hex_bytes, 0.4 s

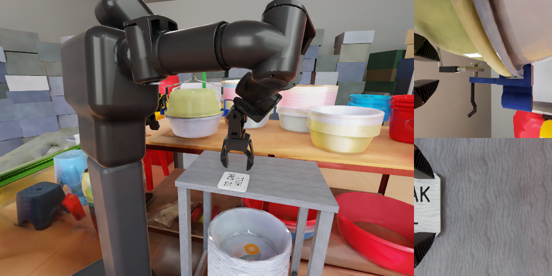R 118 328 725, 7 97 23, 96 0 -29, 71. L -265 96 1234, 22 -37 90, -97 -1 23, 25. Camera 360, 0 28 96, 100 0 0

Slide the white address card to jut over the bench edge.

8B47F4892800800800444800800800800800800B83
